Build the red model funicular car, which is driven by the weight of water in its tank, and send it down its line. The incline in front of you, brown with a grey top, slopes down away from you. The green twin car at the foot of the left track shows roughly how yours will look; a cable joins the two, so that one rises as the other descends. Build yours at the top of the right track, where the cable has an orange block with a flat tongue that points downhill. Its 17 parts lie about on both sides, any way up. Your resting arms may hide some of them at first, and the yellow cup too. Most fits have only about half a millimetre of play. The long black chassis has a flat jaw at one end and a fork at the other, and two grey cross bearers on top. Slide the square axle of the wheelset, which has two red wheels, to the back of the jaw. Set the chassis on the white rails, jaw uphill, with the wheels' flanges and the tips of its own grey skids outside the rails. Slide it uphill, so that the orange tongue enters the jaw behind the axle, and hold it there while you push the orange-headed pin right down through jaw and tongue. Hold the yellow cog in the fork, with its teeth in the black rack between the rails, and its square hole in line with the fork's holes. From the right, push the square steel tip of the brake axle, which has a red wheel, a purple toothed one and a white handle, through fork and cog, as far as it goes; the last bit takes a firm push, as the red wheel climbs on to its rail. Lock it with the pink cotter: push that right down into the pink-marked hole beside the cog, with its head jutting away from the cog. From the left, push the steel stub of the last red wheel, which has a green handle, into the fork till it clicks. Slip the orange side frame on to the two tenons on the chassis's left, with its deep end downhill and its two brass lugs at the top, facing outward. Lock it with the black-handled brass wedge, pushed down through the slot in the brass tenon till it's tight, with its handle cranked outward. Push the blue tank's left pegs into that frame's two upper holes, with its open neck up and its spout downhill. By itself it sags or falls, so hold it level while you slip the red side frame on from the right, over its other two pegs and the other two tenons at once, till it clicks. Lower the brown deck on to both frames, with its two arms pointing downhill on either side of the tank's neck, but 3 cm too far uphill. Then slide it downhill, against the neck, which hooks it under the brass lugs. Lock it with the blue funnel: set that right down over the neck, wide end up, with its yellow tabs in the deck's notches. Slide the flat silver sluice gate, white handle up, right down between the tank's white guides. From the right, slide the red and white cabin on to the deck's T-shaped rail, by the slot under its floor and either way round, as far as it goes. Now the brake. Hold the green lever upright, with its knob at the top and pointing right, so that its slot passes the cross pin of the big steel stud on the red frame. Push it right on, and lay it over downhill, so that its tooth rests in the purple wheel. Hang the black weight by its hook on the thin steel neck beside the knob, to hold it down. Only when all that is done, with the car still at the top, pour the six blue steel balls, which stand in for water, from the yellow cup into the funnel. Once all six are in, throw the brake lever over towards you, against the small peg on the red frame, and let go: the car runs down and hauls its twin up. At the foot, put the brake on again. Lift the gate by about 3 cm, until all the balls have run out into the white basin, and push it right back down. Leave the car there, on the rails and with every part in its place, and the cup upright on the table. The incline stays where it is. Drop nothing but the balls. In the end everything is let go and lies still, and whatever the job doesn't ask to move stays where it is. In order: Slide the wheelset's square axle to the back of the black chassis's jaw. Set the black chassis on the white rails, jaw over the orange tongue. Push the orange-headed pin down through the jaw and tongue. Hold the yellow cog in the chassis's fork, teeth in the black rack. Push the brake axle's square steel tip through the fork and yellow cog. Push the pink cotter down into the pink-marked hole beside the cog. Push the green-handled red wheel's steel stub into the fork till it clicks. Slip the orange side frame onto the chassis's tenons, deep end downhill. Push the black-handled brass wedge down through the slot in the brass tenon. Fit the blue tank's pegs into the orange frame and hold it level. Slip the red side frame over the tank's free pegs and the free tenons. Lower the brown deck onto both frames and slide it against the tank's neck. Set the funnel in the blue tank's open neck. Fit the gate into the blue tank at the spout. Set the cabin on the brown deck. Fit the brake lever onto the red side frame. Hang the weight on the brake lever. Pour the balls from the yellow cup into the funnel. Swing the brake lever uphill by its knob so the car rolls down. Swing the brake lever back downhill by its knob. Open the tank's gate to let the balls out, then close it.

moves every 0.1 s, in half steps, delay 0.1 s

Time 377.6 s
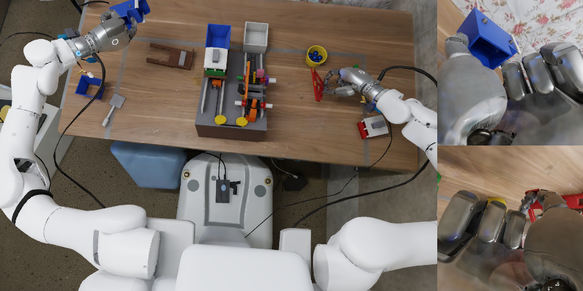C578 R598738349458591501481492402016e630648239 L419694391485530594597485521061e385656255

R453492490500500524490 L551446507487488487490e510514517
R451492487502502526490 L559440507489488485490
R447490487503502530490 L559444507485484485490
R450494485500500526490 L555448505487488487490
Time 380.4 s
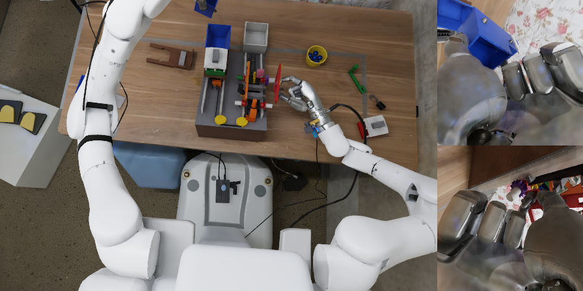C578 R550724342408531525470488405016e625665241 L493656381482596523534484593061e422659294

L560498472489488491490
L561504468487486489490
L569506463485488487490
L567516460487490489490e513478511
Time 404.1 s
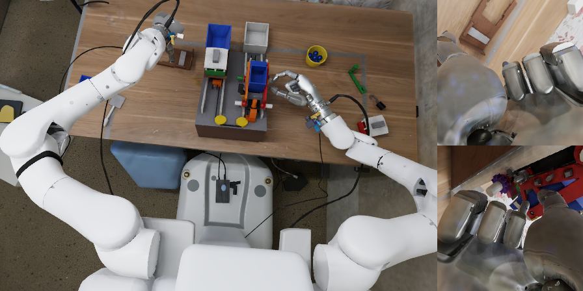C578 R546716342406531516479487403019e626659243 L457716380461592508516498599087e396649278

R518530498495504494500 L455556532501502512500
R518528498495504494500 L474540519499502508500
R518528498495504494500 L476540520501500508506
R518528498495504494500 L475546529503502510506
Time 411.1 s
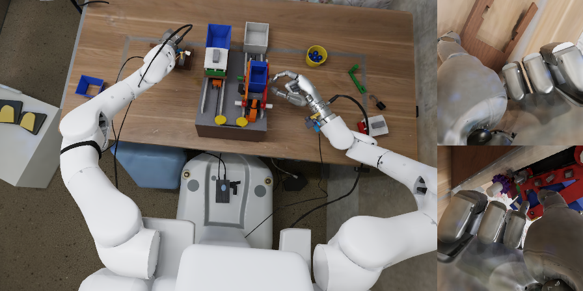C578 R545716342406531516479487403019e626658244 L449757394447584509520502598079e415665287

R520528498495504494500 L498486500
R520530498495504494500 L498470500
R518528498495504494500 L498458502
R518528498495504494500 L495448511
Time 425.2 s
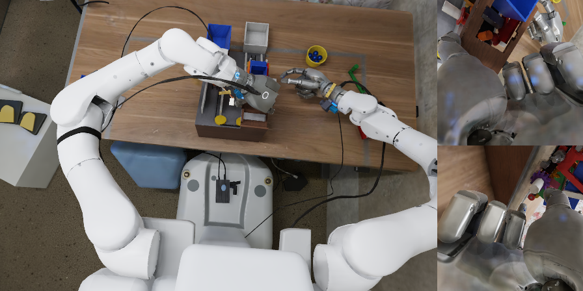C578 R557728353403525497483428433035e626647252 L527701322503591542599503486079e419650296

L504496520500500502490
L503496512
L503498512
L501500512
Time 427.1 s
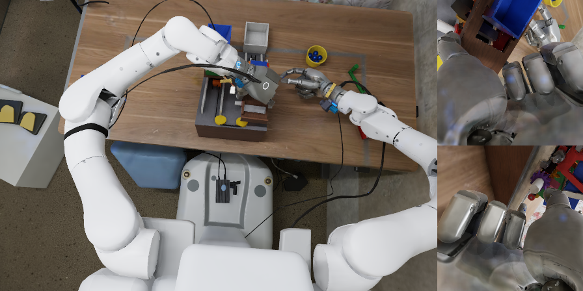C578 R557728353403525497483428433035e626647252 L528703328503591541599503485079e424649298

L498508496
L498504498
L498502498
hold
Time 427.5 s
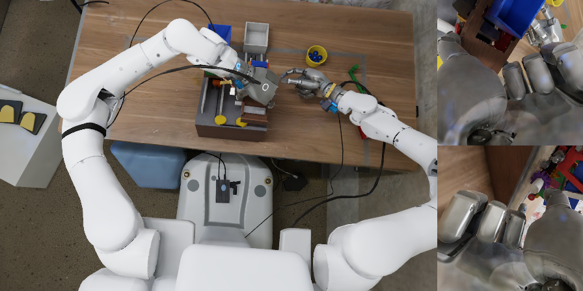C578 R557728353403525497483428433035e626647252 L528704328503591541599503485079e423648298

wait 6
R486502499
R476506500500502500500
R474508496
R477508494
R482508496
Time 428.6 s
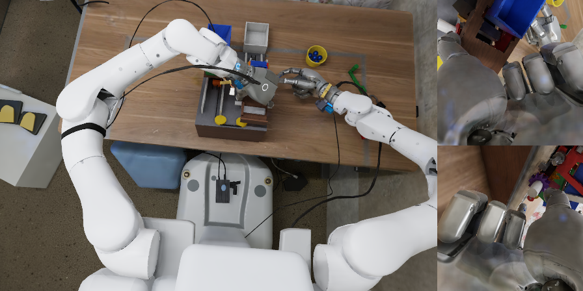C578 R554729353403525498482428433035e625647253 L528704328503591541599503485079e423648298

R482506496498502500500
R484506496
R487506495
R490506497
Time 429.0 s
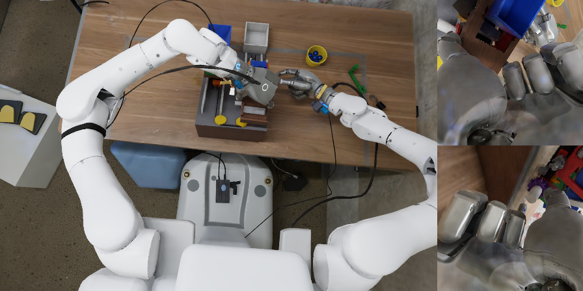C578 R551730353403525499482428433035e625648254 L527704328503591541599503485079e423648298

R487506495
R492504497
R496502496
R498502496
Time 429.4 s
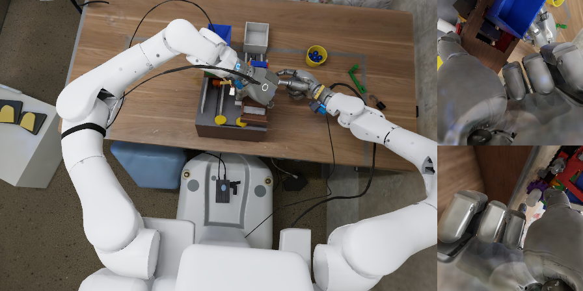C578 R549730353403525499482428433035e624648254 L527704328503591541599503485079e423648298

R500502498
R500502498
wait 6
R500502498500500500463
R500502498500500500463
R500500500500500500490
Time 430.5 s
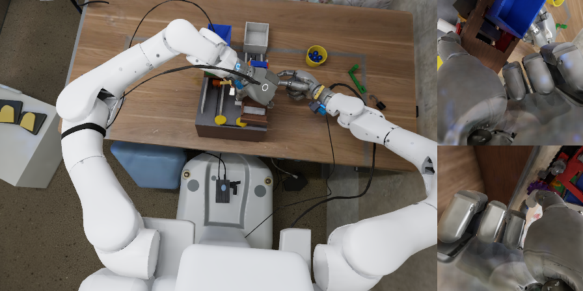C578 R549730353403525499482428433013e624648254 L527704328503591541599503485079e423648298

R500500500500500500490
R500500498500500500490
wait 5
L500500502498500500490
L500500504496500498490
L501502506
L503504512496500500490
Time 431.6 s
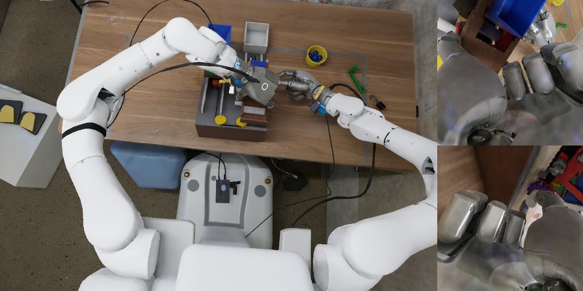C578 R549730353403525499482428434013e624648254 L527704328504592539599502484079e424648298

L503504516e515482509
L504504518498498502490e513478509
L502504518501498506490
L502502520502496504490
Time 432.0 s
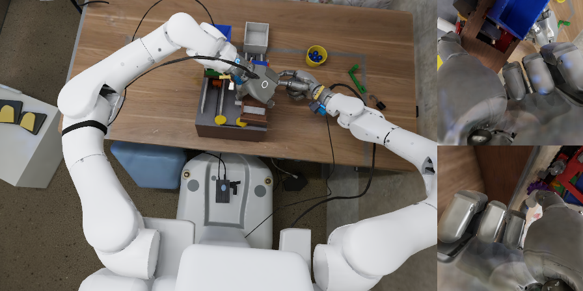C578 R549730353403525500481428434014e624648254 L528705328504593536599502483079e425646299

L502502520
L501502516502498496490
L501502516
L500502516e500488502
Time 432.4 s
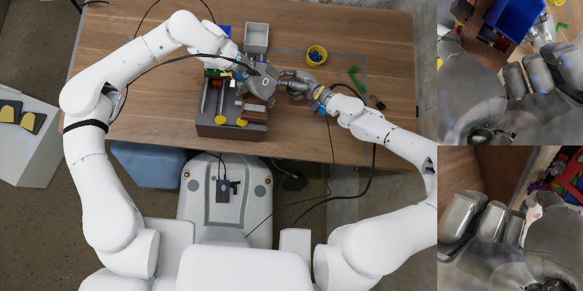C578 R549730352403525499481428433014e624648254 L528705331505593536599502484079e426645300

L501502516500500500490e507480505
L500504516502500504490
L502504518505498506490
L502502520504496504490
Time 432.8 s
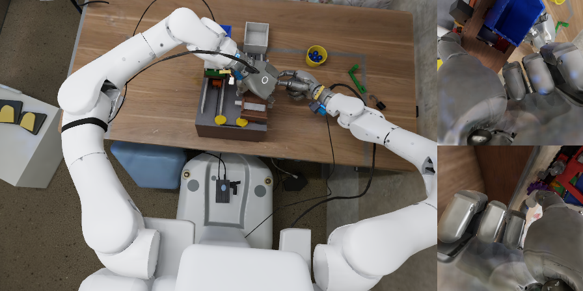C578 R549730352403525499481428434014e624648254 L528705331505594535598502483079e427643300

L502502522
L502502520
L502500518e500486502
L499500514e496484500
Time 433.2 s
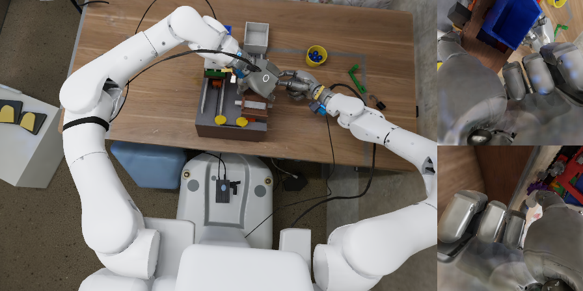C578 R549731352403525499481428434014e624648254 L528705333504593536599503483079e428642301

L499500514504498500490
L499500512
L499500512
L501500512
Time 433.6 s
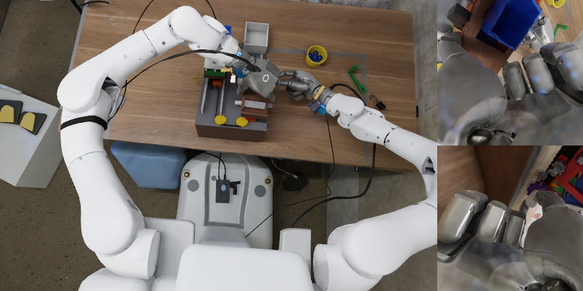C578 R549731352403525499481428434014e624648254 L528705333504593536599502483079e427641301

L501500512
L499500512
L499500512
L501500512
L501500512
L499500512
L499500512
L501500512
L501500512
L499500512
L499500506
L498500500
L498500496500498500490
L499500494
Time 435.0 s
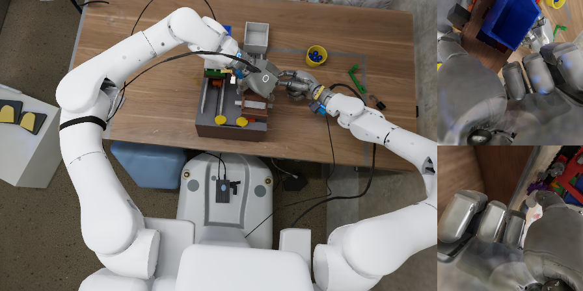C578 R549730352403525499482428434014e624648254 L528705333504593537599503484079e427641301

L499502494496500500490
R502502504 L499504494
R502502504 L500506496494500501490
L500506496494500503490e509484505
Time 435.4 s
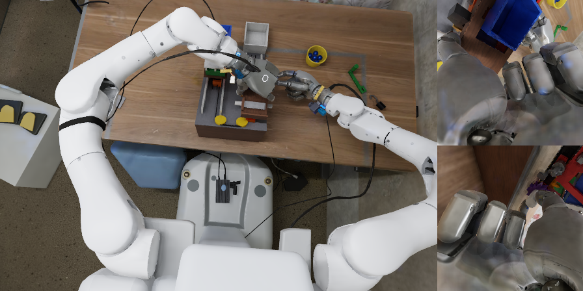C578 R549730352403525499482428433014e624648254 L528705333504594535599502485079e427641301

L500506498e511480505
L500506500498502504490
L500506502
L500504504500498502490
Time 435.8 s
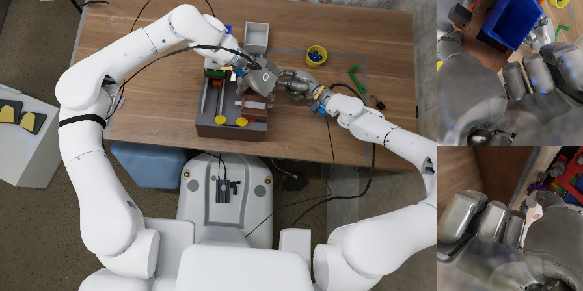C578 R549730352403525499482428433014e624648254 L528705333503594533599503485079e428638301

L501504506500498498490
L501504506
L501504508500502498490
L501504508
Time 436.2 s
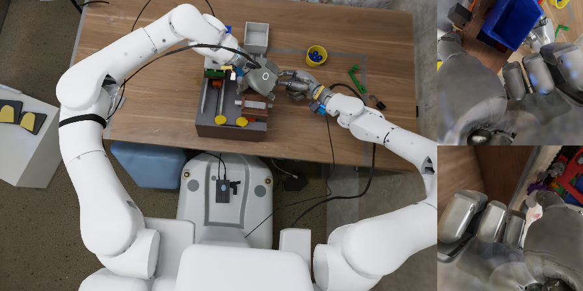C578 R549731353403525499482428433014e624648254 L528705333504594533599502484079e428638301

L501504510500500502490
L501504510e511480505
L501504512e506478503
L501504512504498504490
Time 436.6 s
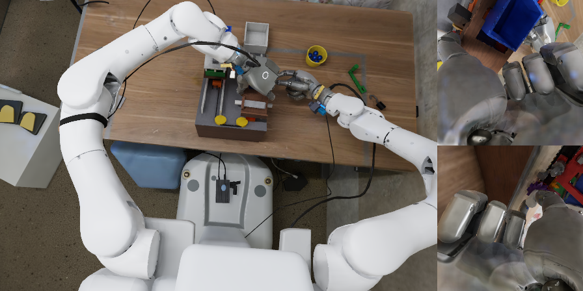C578 R549731353403525499481428434014e624648254 L528705333504595531599501483079e429637302

L501502514506498501490
L501502514506498499490
L501502512
L501502510
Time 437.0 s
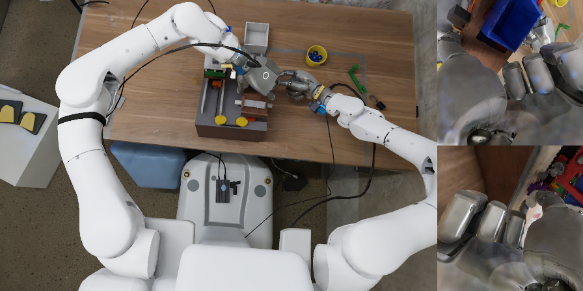C578 R549731353403525499481428434013e624648254 L528705334504594533599502483079e429636302

L501502512
L501502512
L501502512
L501502510
L501502510
L501502512
L501502512
L501502510
L501502510
L501502510
L501502512
L501502506
L500502500502496502490
L497502494
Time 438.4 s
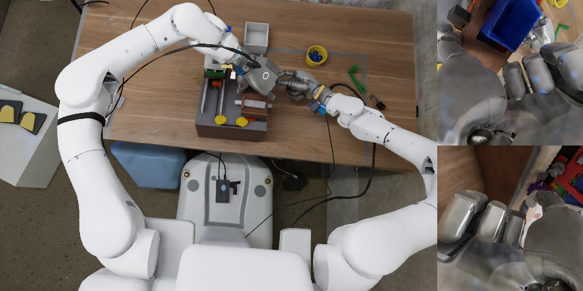C578 R549731353403525499482428434013e624648254 L528705334503594533599502484079e429636302

L497502492
L497504492502498504490
L497504494
L497506494501500506490
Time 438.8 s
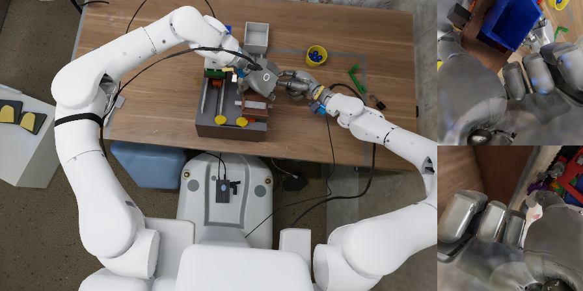C578 R549730352403525499482428433013e624648254 L528705333502594535599503486079e427636301

L497508494501498506490
L498508496
L498508498
L496508498
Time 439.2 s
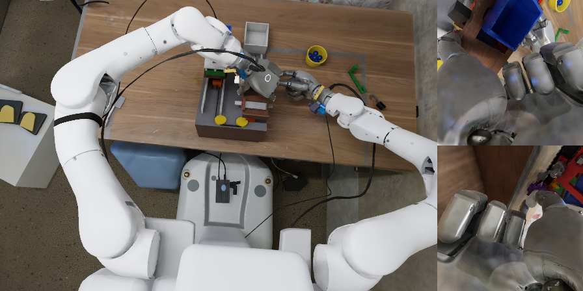C578 R549730352403525499482428433013e624648254 L529705332500594535599505487079e427635301

L496508498
L496508498
L496508498
L496508496
L498508498
L498506498
L498506496
L498506496
L498506496
L496506496
L498508500
L498508502500502500490
L498508504
L496508504498500498490
L498506504
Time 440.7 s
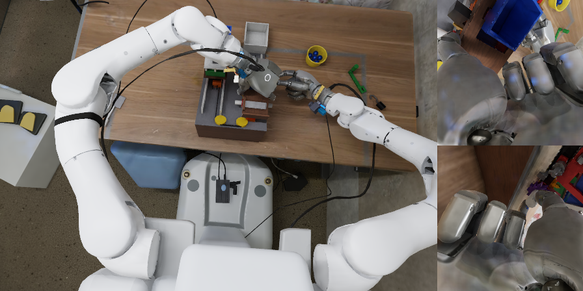C578 R549731353403525499481428434013e624648254 L529705333501594535599504486079e428635301

L499506506500498502490
L497506508
L497506508502498500490
L497506510500498502490
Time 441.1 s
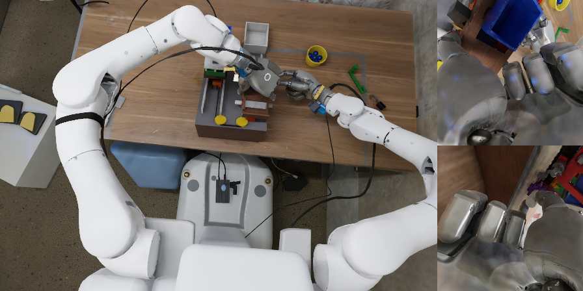C578 R549731353403525499481428434013e624648254 L529705333501594534599504486079e428635301

L497506512
L497506512
L497506514
L497506514
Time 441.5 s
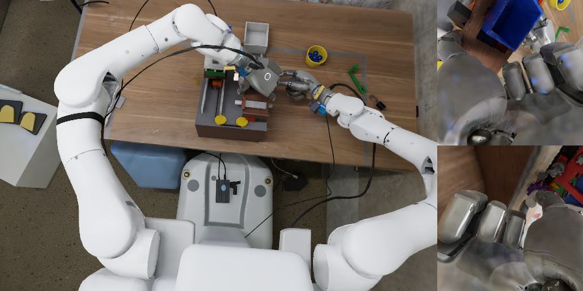C578 R549731353403525499481428434013e624648254 L529705333501594533599504486079e429635302

L498506516
L498506516
L498506516
L498506516
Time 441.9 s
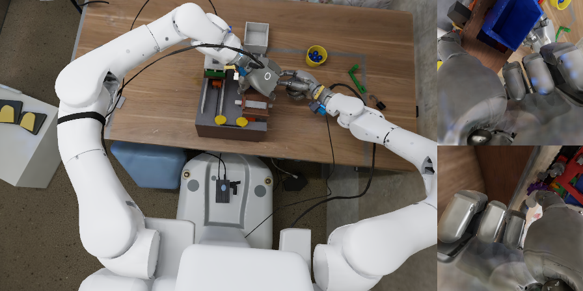C578 R549731353403525499481428434013e624648254 L529705333501594533599504485079e429635302

L498504518
L498504518
L498504516
L498504516
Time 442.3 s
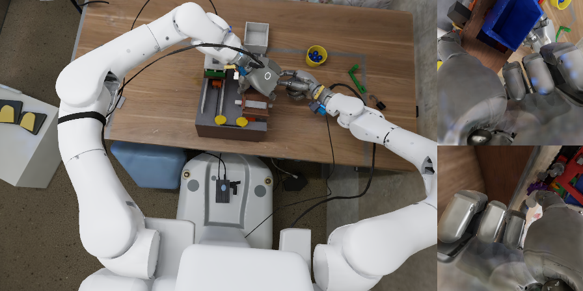C578 R549731353403525500481428434013e624648254 L529705333501595533599504485079e430635302

L498504516
L498504516
L498504516
L498504516
L498504516
L498504516
L498504516
L498504516
L498504516
L498504516
L497506510502498502490
L496506502
L496506496500500504490
L495506492498502504490
L496506498
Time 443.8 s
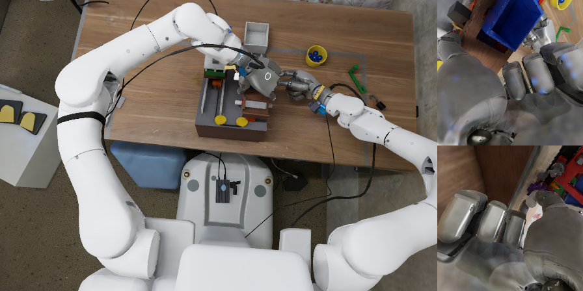C578 R549731352403525499482428434013e624648254 L529705333500594533599505485079e430635302

L496504502
L495504507
L493504509502498504490
L493504511502498502490
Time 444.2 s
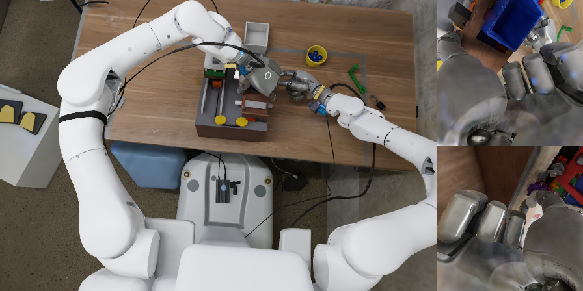C578 R549731352403525499482428434013e624648254 L529705333500595532599505485079e431635302

L495504513502498498490
L497504514
L499504514e502490500
L499504514502498504490e508484503
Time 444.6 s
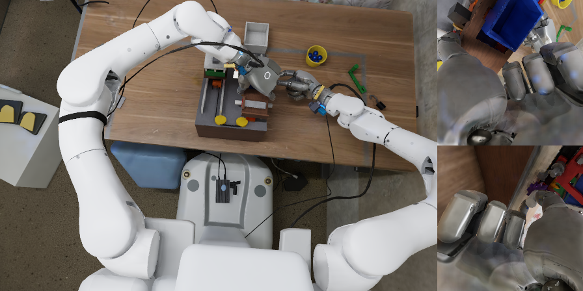C578 R549731353403525499481428434013e624648254 L529705333501595532599504484079e431635302

L500502516505498506490
L496502516505498506490
L494502519
L496502518504496500490
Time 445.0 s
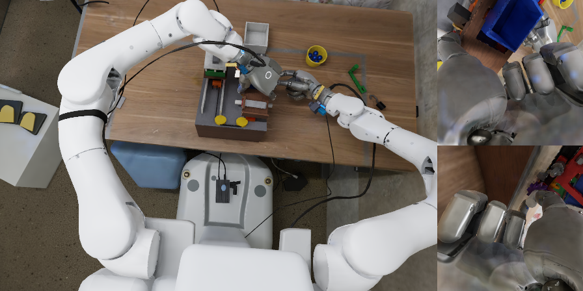C578 R549731353403525499481428434013e624648254 L529705333500595531599506484079e432633303

L496504518
L496504518
L498502518
L498502518
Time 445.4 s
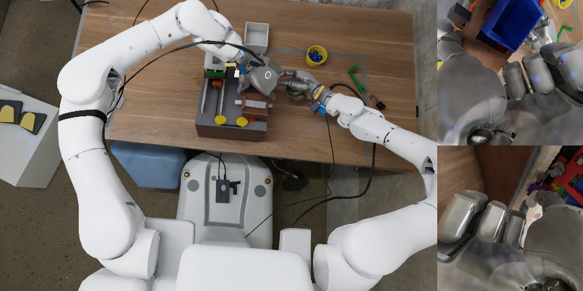C578 R549731353403525499481428434013e624648254 L529705334500595531599505484079e431633302

L498502518e504490502
L498502518e504490502
L496502518
L496502516
L498502516
